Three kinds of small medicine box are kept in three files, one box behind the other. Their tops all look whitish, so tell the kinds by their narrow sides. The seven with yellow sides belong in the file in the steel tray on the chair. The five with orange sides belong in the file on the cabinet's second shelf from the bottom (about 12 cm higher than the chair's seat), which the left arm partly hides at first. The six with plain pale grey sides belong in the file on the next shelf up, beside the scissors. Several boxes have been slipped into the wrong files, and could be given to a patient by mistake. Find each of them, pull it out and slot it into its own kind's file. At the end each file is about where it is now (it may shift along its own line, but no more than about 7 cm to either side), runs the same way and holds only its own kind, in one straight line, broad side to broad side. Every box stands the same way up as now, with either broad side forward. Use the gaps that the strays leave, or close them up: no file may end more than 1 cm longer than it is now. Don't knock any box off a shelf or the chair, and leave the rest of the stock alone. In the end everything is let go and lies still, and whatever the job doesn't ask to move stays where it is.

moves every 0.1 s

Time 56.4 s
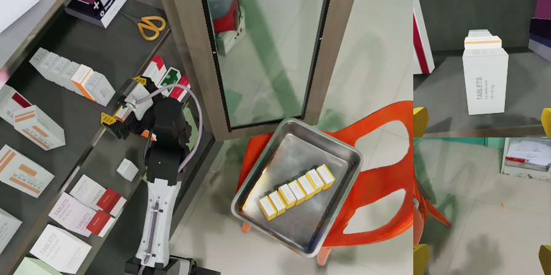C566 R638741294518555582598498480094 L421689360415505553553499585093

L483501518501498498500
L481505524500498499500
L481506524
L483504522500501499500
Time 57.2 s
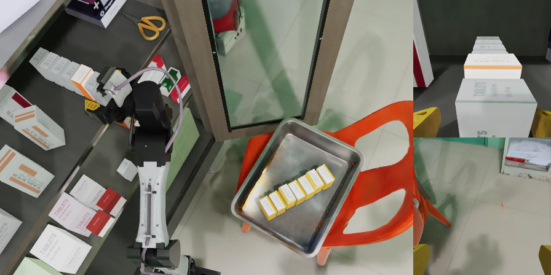C566 R638741294518555582598498480094 L409688367411505546546497589063

L502504509498503500462
L502504508499503500480
L503505506498502500483
L505506505498501500487
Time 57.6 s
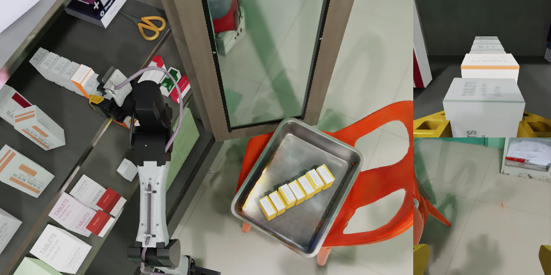C566 R638741294518555582598498480094 L409688367412505547547497588040

L508499505498502500461
L511493505498503500461
L516490512498507500461
L522490520499511500490
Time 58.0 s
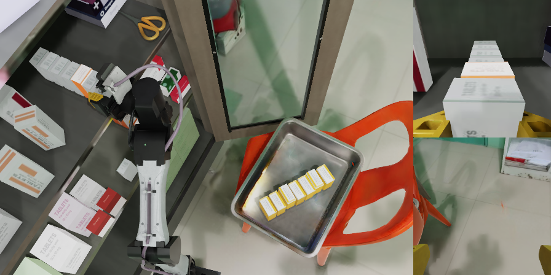C566 R638741294518555582598498480094 L410685368412505548548497588040

L529497536498518500490
L534504550497524500490
L536507557497526500490
L536507559498526500490
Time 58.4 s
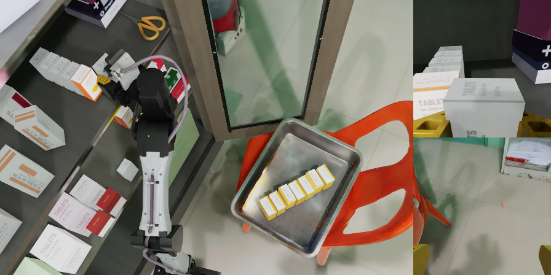C566 R638741294518555582598498480094 L417684379422505562562497579040

L529514553497522500505
L522522547495519500500
L513520532497513500500
L506513519500508500500
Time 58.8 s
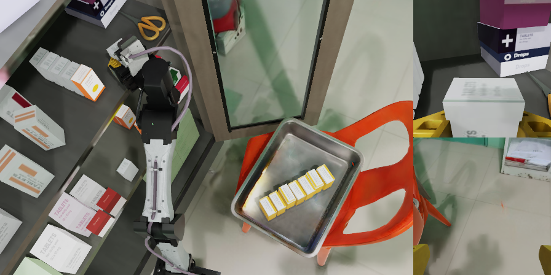C566 R638741294518555582598498480094 L422688390431507572572499569040

L503509509500505500500
L502509505498504500500
L503505502498503500540
L503505502498503500540
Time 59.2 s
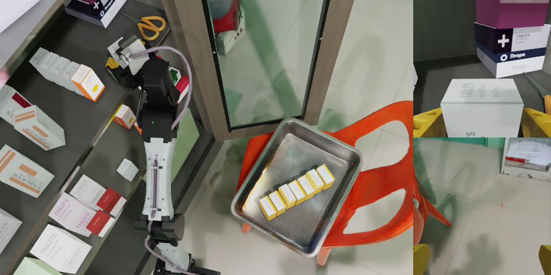C566 R638741294518555582598498480094 L422689392433506574574497568058

L503505501498503500523
L503505501498503500500
L503505501498503500500
L503505501498503500500
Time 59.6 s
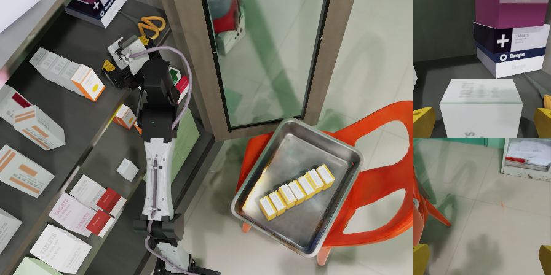C566 R638741294518555582598498480094 L422689393433506574574497567081

L502505501498503500500
L502503500
L502494493501501500500
L504487487503500500500
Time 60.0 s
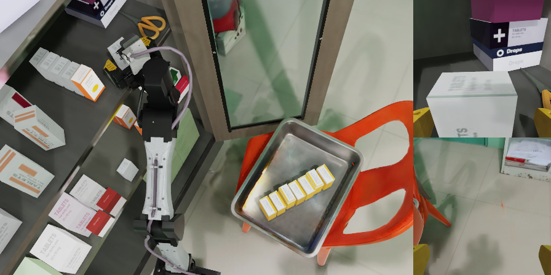C566 R638741294518555582598498480094 L422690393434507575575498566081

L508487479503498500500
L513489473503498499500
L519491467502497499500
L525492464503497499500
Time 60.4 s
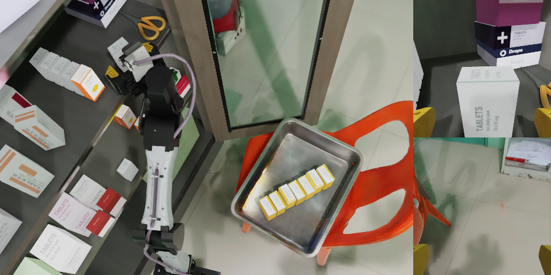C566 R638741294518555582598498480094 L426688386434506575575498566081

L516495459502492499500
L504498456501487499500
L486500452501479499500
L475503449501474499500
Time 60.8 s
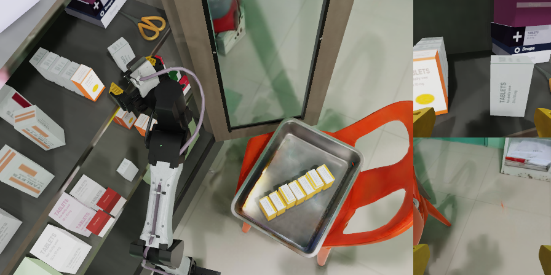C566 R638741294518555582598498480094 L427687374426506567567499575081

L469505459501475499500
L468505469501478500500
L470505483501483500500
L473504491501487499500
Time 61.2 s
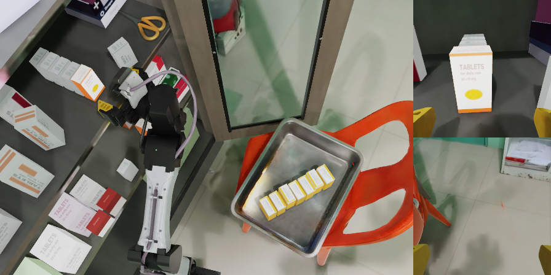C566 R638741294518555582598498480094 L417688366414505551551499586081

L484503495501492499500
L493502499501495499500
L498502501501497499500
L499502502
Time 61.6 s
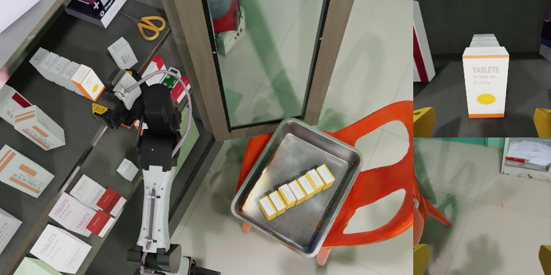C566 R638741294518555582598498480094 L415688365412505548548499588081

L499501502
L499501502
L499501502
L499501502
L499501502
L499501502
L499501502
L499501502
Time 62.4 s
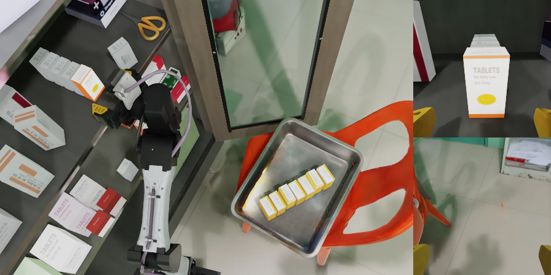C566 R638741294518555582598498480094 L414688365412505547547498588081

L499502502
L500502502
L500500501
hold
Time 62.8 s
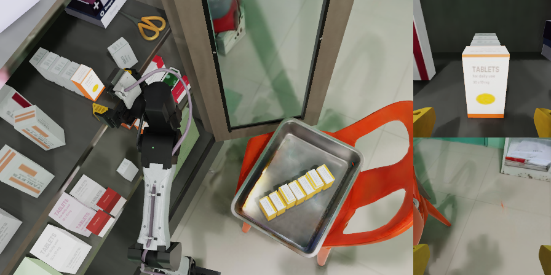C566 R638741294518555582598498480094 L414689365411506546546498589081

hold
hold
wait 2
L495505508497502501500
L491508515495505502500
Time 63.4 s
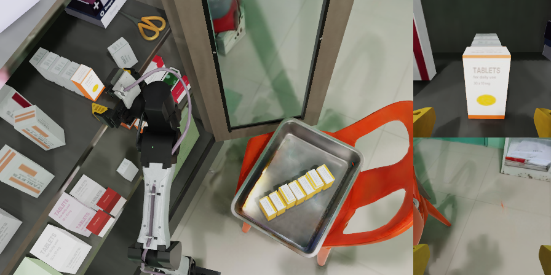C566 R638741294518555582598498480094 L414689365411506545545498589081

L484504517497505502500
L481499519499506502500
L481500519499505502500
L482499518500505502500
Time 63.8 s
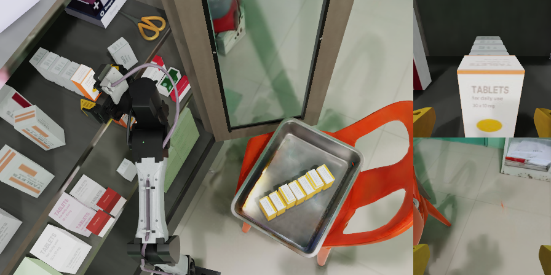C566 R638741294518555582598498480094 L405689369411505545545498589081

L486499514499504502500
L488498511499503501500
L494498509499503501469
L499498506499504501469
